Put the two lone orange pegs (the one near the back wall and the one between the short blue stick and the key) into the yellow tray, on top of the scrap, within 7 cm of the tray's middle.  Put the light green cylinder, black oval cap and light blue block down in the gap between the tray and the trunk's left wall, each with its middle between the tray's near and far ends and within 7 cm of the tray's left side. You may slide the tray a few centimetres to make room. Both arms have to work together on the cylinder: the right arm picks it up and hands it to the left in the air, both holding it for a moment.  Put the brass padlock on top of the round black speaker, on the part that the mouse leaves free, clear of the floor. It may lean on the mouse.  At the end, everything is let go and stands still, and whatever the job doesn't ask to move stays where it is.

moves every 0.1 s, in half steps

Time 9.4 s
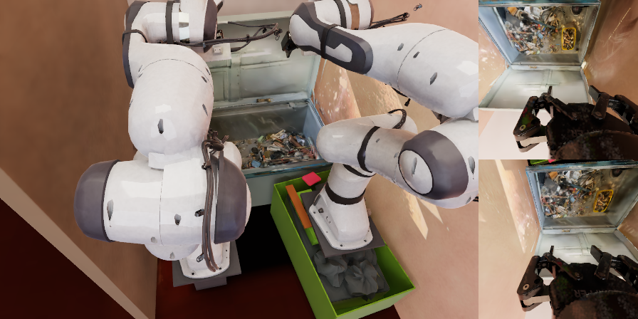C550 R551627467491589545401498484088e590580323 L472620451493587550402503482088e478581300

R495528507495498498500 L500526504496500500492
R489556514492496497500 L501552506490500498492
R485572523489494497491 L501568511488500499494
R485568523492492497491 L502560513490500498500
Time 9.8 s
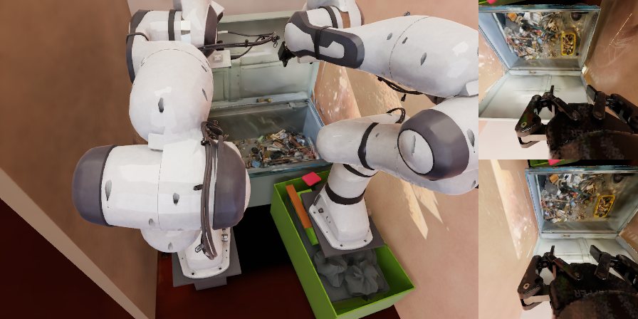C550 R550638470492591540402500481082e590575328 L472631452494590544402502482079e477578304

R486564521490494498493 L503556510490500498500
R491542513495496498500 L503536505
R491542513495496498500 L504538507495500498490
R489552514492494497500 L503550505492500497490
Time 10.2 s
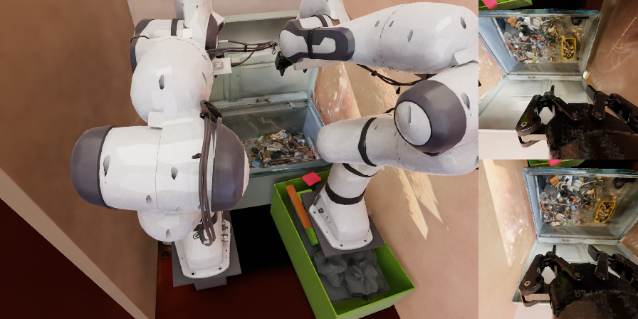C550 R548649472492594534403500477078e588568337 L472640453495592539402502482073e477574308

R486572521489494497500 L501568511488500499492
R489546519495496498500 L501542511493500499500
R491538513495496498500 L502538508495500498500
R493550513492496497500 L501548506493500499500
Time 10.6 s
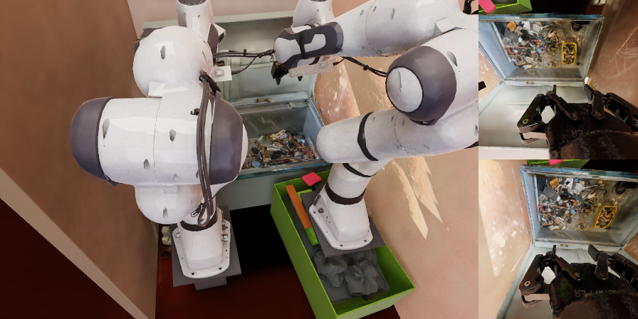C550 R546660475493596529403501474078e585561349 L472650454496594533402502482069e476568316

R488574520489494497500 L500568509488500499500
R490546521495496498500 L501542511493500499500
R492540515495496498492 L500536509493500499490
R491550513491496496492 L501548506490500498490
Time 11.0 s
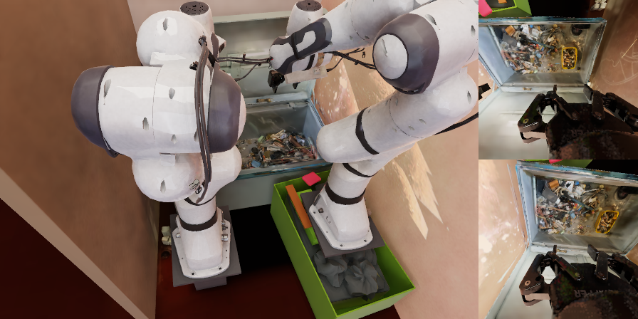C550 R543671478494597523404501471073e582557362 L472661456497596526402501482063e476563325

R489574522488494495494 L500568509487500497492
R492546524495496498500 L499542512
R493538517495496498500 L499536507496500500500
R490550512494496496500 L501548506491500500500
